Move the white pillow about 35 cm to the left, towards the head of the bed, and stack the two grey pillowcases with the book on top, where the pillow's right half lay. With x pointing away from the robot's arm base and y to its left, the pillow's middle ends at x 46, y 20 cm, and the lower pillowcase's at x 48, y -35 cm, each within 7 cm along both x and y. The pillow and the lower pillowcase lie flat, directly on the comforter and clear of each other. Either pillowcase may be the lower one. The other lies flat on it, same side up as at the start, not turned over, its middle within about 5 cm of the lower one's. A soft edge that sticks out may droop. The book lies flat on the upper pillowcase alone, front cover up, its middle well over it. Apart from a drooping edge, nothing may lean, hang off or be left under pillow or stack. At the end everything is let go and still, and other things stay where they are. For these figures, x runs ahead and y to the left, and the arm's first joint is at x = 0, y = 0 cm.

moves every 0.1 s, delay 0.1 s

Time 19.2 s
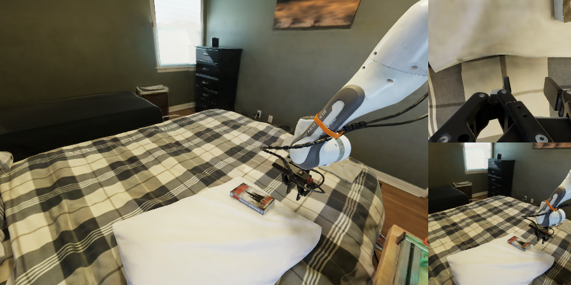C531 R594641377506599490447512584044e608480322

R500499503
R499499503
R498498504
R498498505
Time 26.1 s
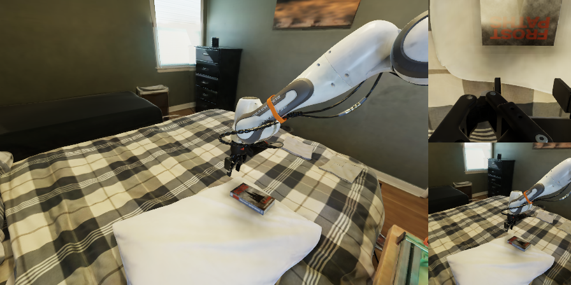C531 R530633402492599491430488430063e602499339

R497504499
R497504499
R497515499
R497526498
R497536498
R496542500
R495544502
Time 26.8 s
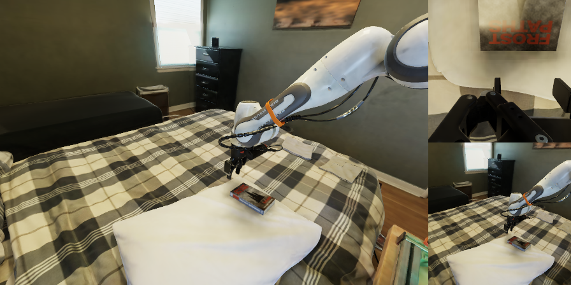C531 R530639400492599489430487430063e602503341

R495545504
R498537503502498500500
R500530502503498500500
R503519499503498500500
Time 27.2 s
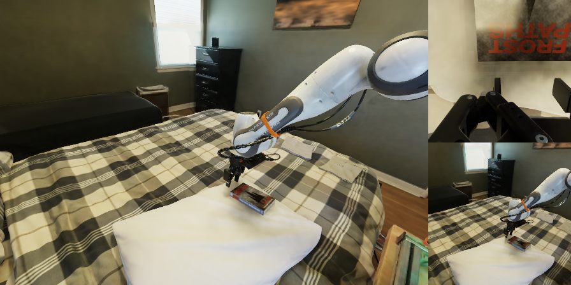C531 R530650399492599488430486430063e600509343

R505511497503498500500
R508505493503498500500
R512503489503498500500
R519501484503500500500
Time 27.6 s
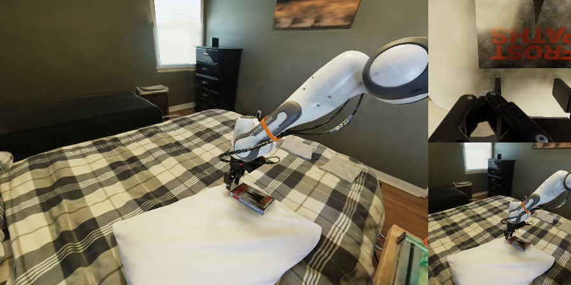C531 R531652399492599488430485430063e600510344

R526498480503503500500
R533494475503507499500
R539490472502510499500
R543489467501513499500
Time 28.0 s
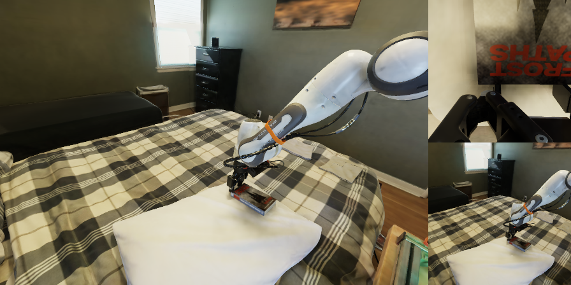C531 R536653395491599490428486432063e602506343

R545488463501514499500
R545487462501515499500
R546487461501515499500
R544486461501514499500
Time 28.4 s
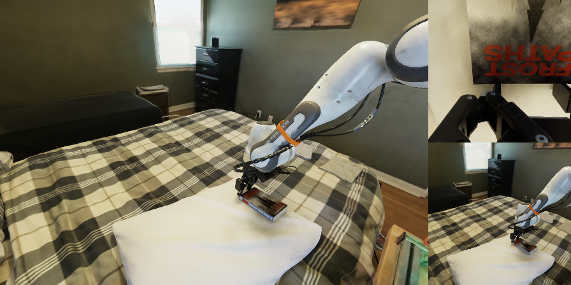C531 R544651388490599491422487439063e605500340

R544486460500514499500
R542485459500510499500
R541485458501508499500
R539484457501505499500
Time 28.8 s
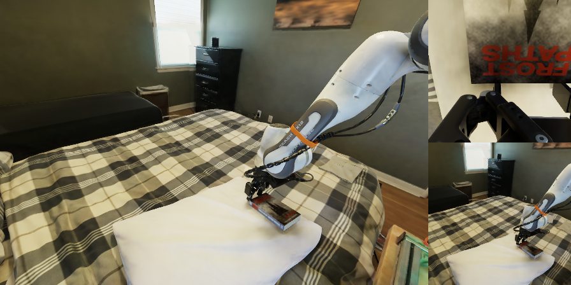C531 R555649379490599492416487447063e609492336

R537484456501504500500
R528486466501504500500
R520489476501504500500
R514492484500503500500
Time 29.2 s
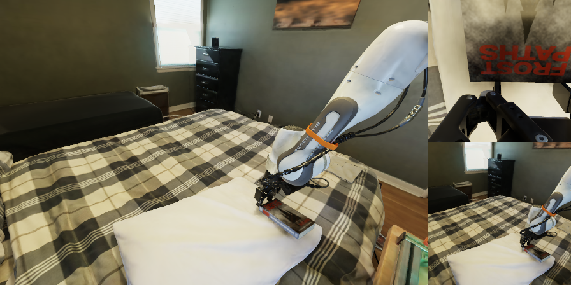C531 R562647371490599492416488448063e611487333

R509495488500503500500
R507496491500503500500
R506496494501503501500
R505496495501503501500
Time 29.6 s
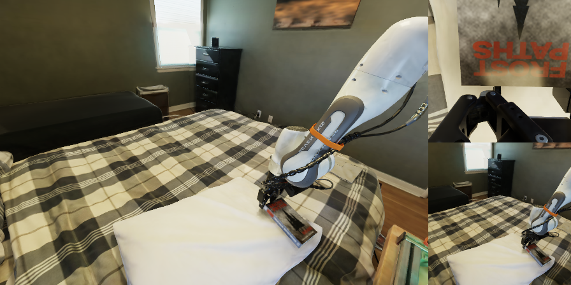C531 R563646369490599492416488448063e612486332

R505496495501503501500
R505496495501503501500
R505496495501503501500
R505496495501503500500
R505496495501503500500
R505496495501503500500
R505496495501503500500
R505496495501503500500
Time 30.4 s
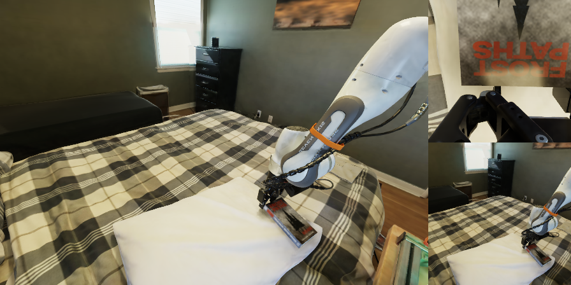C531 R563646369490599492415487448063e612486331

R505496495
R503497496
R502498498
hold
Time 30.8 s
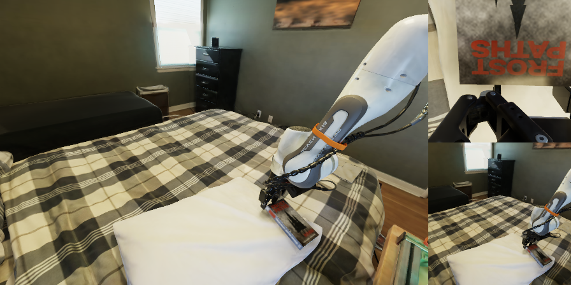C531 R565645368490599492414488450063e612485331

hold
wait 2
R498496502
R497492504
R496480509
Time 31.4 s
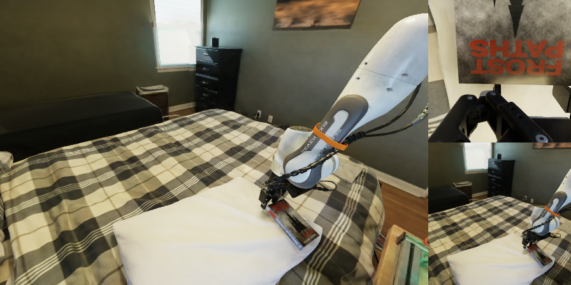C531 R564645368490599493414488450063e613484329

R495468514
R509453529500501500480
R522442542500501500480
R542452558504505500478
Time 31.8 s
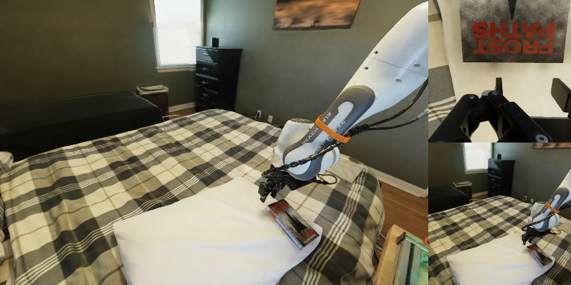C531 R564635374489599496413488452050e616480326

R557468567509507500488
R566488571511510500491
R570501574513510499495
R571508578514510499491
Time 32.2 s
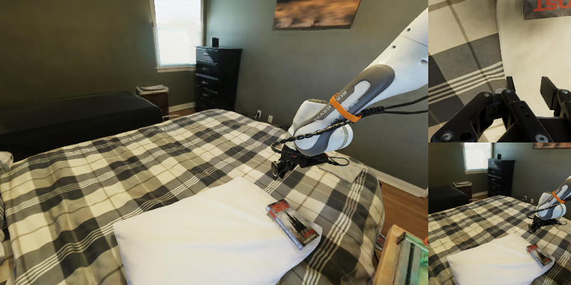C531 R580625392489599506408492461035e623475322

R570511582515510500494
R569514585515510500489
R569516587515510500494
R570517589515510499490
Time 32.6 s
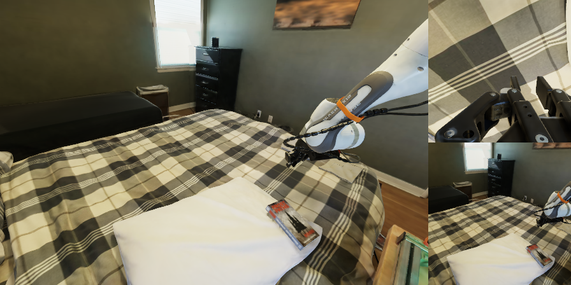C531 R604624416491596526403497477021e628479329

R570518590515510499495
R570518590515510499491
R570519591515510499495
R571519591515510499491
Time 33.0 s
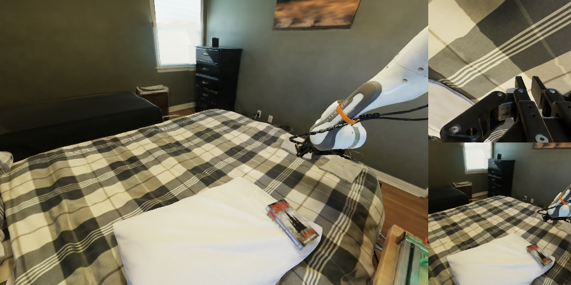C531 R626625440496591541400500491011e633488338

R572520592515511499494
R569520588515511500491
R565520585515511500500
R550520569512509500495
